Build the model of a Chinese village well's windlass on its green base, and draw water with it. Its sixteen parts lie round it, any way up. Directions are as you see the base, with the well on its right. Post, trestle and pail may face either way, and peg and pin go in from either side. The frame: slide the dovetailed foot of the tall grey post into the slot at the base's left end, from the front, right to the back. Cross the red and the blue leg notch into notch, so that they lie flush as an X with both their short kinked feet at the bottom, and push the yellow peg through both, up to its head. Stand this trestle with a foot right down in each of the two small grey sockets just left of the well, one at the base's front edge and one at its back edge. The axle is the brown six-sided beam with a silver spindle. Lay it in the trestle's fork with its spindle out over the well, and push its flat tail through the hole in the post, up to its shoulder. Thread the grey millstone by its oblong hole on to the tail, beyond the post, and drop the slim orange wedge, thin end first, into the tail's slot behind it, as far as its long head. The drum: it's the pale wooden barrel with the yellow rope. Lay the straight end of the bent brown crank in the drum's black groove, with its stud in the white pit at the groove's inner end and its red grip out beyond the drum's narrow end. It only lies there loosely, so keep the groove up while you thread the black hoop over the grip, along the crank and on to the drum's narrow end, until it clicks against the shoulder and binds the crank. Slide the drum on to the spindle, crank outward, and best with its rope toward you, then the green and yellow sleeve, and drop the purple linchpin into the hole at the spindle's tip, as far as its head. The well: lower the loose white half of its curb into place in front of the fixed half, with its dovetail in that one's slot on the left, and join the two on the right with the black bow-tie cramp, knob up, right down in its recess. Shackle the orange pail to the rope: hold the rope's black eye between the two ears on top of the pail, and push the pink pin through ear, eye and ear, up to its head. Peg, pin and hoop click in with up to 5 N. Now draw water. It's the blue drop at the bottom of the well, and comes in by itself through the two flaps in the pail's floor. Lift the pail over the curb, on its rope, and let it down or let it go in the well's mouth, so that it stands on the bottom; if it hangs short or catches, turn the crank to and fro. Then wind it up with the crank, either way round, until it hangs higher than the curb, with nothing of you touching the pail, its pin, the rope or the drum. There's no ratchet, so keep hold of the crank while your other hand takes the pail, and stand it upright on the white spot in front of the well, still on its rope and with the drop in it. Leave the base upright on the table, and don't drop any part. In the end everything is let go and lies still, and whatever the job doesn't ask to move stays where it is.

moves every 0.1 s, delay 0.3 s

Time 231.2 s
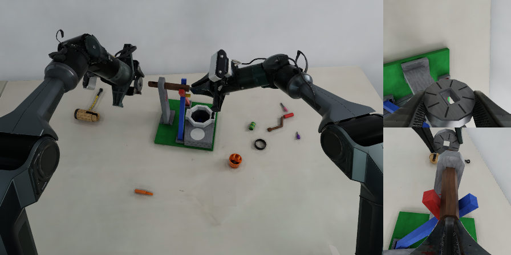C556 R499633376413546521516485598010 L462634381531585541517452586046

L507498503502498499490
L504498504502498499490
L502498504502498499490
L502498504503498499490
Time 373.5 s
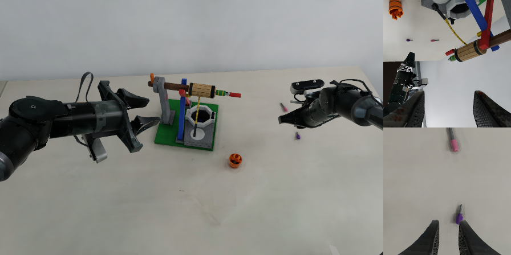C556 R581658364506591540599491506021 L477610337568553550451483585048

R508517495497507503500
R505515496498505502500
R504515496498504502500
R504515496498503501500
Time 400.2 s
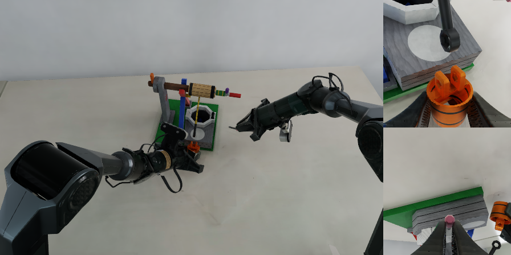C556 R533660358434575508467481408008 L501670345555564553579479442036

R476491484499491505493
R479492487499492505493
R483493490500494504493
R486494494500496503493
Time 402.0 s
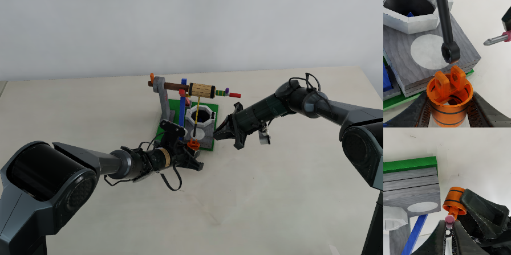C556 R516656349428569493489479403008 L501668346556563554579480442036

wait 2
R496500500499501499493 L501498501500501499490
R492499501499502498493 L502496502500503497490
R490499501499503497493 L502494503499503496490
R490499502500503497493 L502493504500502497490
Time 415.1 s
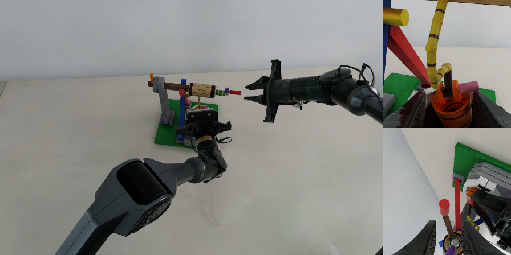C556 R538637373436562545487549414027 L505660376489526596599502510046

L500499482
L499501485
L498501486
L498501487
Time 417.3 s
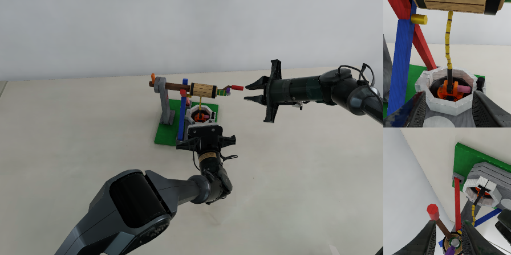C556 R538636373436562545487549414027 L507655362489525596599502511046

R497498507
R498501502
R494507503
R491510505
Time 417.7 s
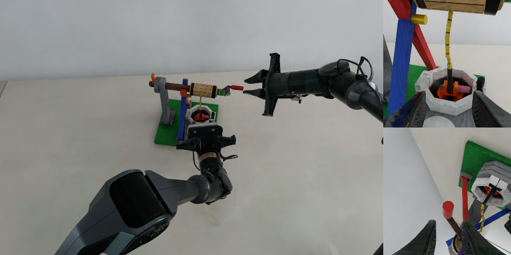C556 R537634377436561546488551415027 L507655362489525596599502511046

R489512507
R493508505
R495505506
R495504507
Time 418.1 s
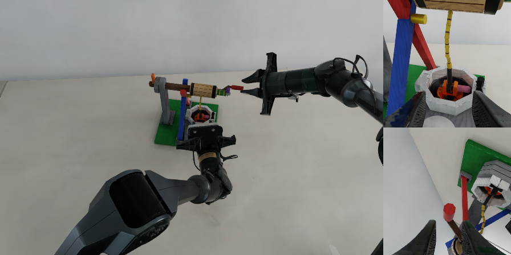C556 R535636378435562544489550414027 L507655362489526596599502510046

R494505507
R494506507
R494506507
R495505507
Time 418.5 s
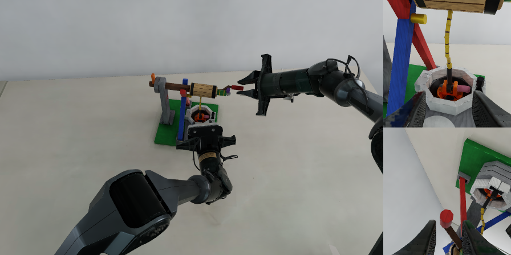C556 R533638379435562543490550414027 L507655362489526596599502510046

R497503505
R498501503
R499500503
R500500503
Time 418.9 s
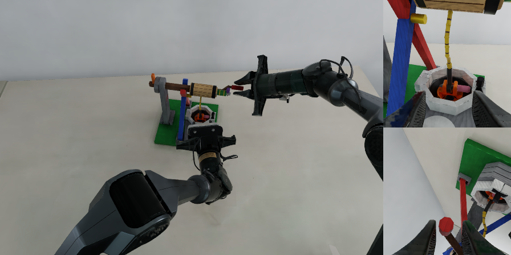C556 R531640380435562543490549414027 L507655362489526596599502510046

R500500503
R500501502
hold
hold
hold
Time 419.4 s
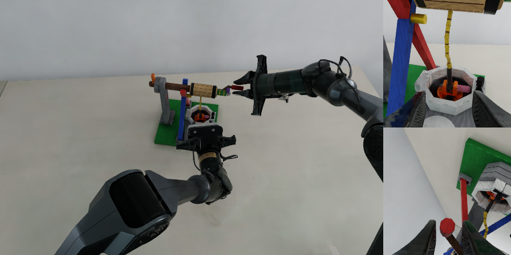C556 R531640381435562544489549414027 L507655362489526596599502510046

hold
hold
R500500500500500500473
R500500500500500500473
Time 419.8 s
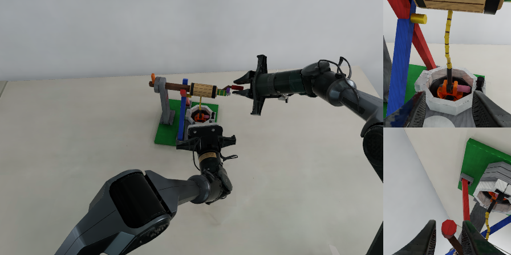C556 R531640381435562544488549414027 L507655362489526596599502510046

R500500500500500500488
R500501500500500500490
R500501500500500500490
R500500499500500500490
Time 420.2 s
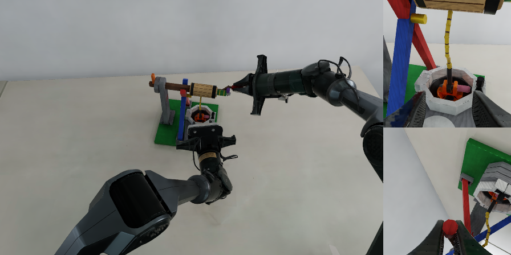C556 R531640381435562544488549414011 L507655362489526596599502510046

R499504498
R499507498
R498511496
R498513494
R498515491
R498515489
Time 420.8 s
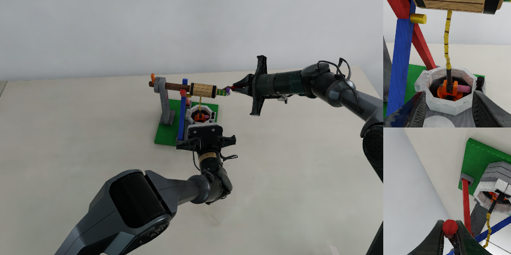C556 R531641381435561545487549414011 L507655362489526596599502510046

R498513487
R499510486
R499508484
R498507482
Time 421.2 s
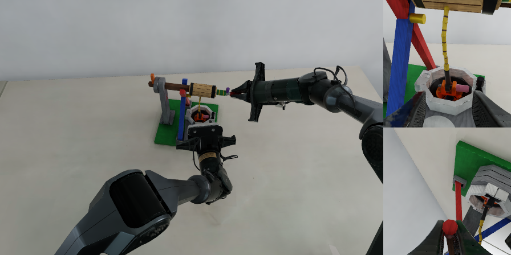C556 R530644378434561544487548413011 L507655362489526596599502510046

R497504480
R497502479
R497499478
R497496478
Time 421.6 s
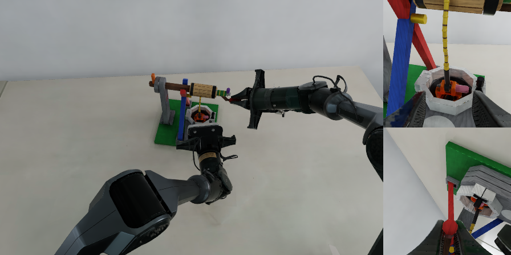C556 R530646374435561545486549414011 L507655362489526596599502510046

R496492479
R496489480
R496485482
R496483484
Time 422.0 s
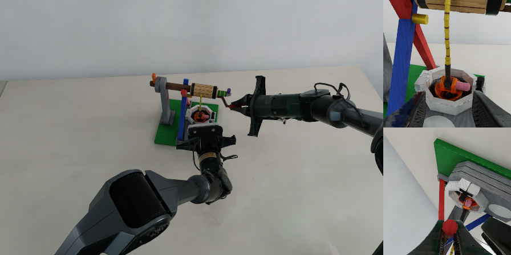C556 R529646368436562545486548414011 L507655362489526596599502510046

R497480487
R498478489
R499477493
R500476495
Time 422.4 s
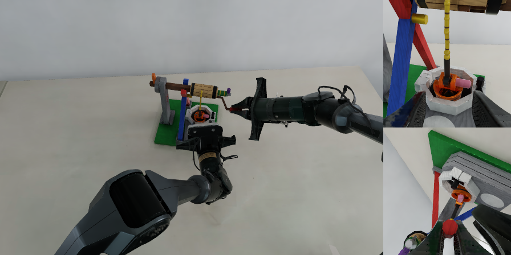C556 R529643363436562545487549414011 L507655362489526596599502510046

R501475499
R502474503
R502474506
R502476507
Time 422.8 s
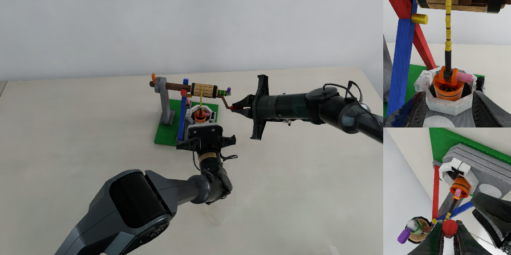C556 R529638361436563544488548413011 L507655362489526596599502510046

R504478509
R506480510
R506483510
R506488510
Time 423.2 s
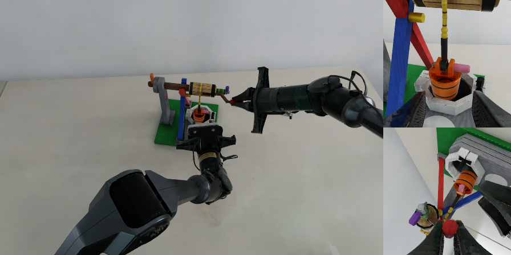C556 R528633362435563543489548413011 L507655362489526596599502510046

R505492508
R505496506
R504498504
R504498502
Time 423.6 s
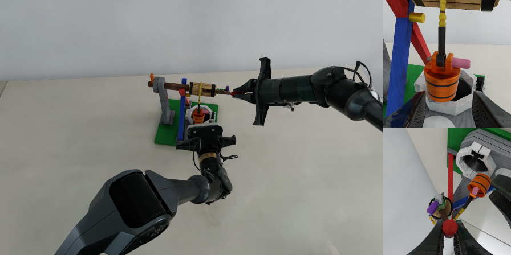C556 R528628365435561544489550414011 L507655362489526596599502510046

R504498502
R504499502
R504498502
R503499502
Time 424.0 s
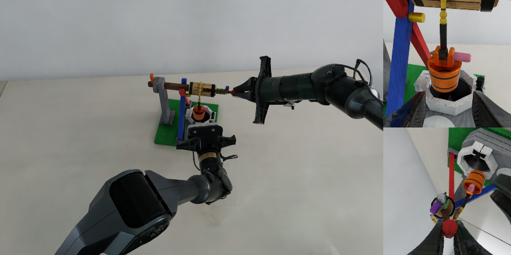C556 R528628366434562544489549414011 L507655362489526596599502510046

R502499502
hold
hold
hold
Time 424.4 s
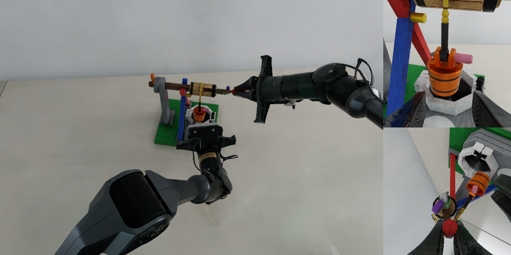C556 R529627366435562544489549414011 L507655362489526596599502510046

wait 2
L498497503500504500505
L496494506501507500505
L495493506501513500500
L492492508501516500500
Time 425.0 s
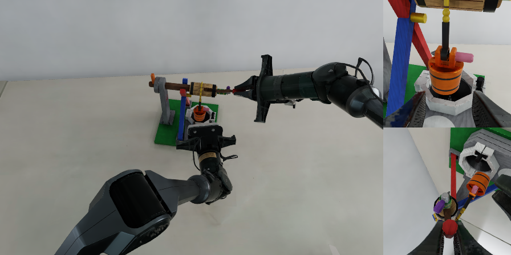C556 R529627366435562544489549414011 L507655361490526596600502510047

L493496513500514500500
L497499516500510500500
L500500514500506499500
L501501512500503499500
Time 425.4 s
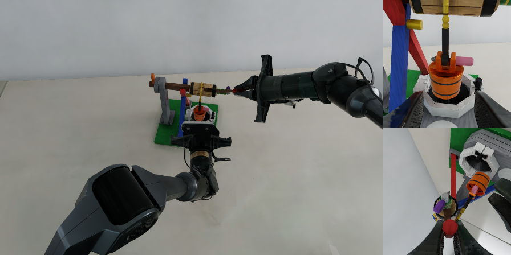C556 R529627366435562544489549414011 L506654362503526596600503496050

L500502512
L501502512
L501502513
L501503513
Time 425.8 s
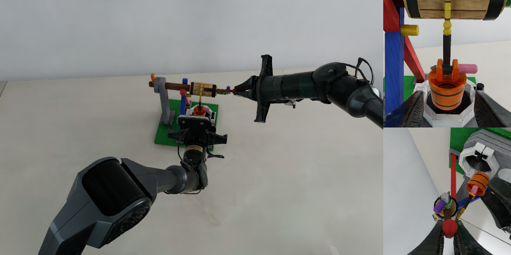C556 R529627366435562544489549414011 L505654366510527596599503489050

L500504513
L500503511
L499503508
L499502506
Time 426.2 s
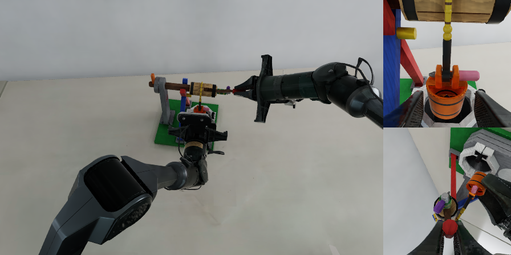C556 R529627366435562544489549414011 L506654368510527596599502489050

L499501505
L499501505
L499501505
L499501504
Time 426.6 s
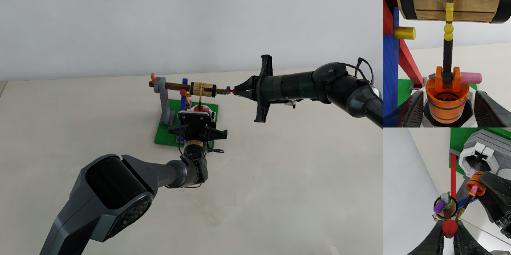C556 R529627366435562544489549414011 L506655370511527596599501489050

L499501502
hold
hold
hold
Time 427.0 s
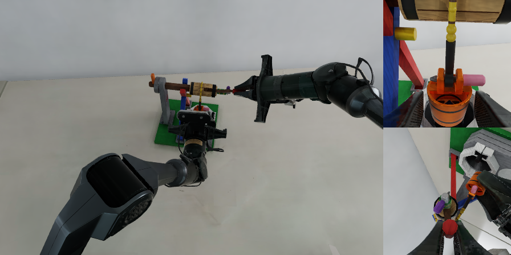C556 R529627366435562544489549414011 L505655371510527596599502489050

L500500500500500500474
L500500500500500500474
L500500500500500500486
L500500500500500500488
L500500500500500500488
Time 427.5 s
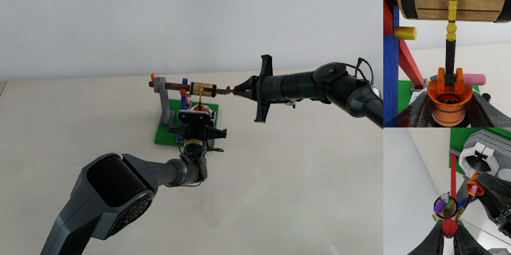C556 R529627366435562544489549414011 L505655371510527596599502489037

L500500500500500500488
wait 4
R499502497
R497505494
R496508490 L500500490
R495510488 L499499481500501500490
R496512488 L497500474
R497513489 L497498472500501499490
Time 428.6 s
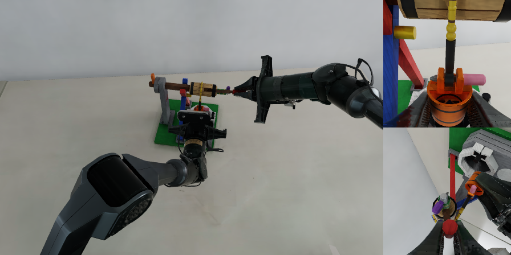C556 R529628365435562544488549413011 L505656371510527596599502489036

R497513491 L499496477
R497513493 L499496482501501498490
R497514496 L499498487
R497516498 L499499490
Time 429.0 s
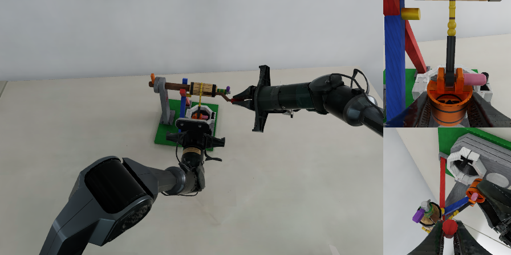C556 R529634362435563543488548413011 L504658363511529595599503488036

R498518501 L500501492
R499519503 L500503493
R499518506 L500504495
R499517507 L500505495
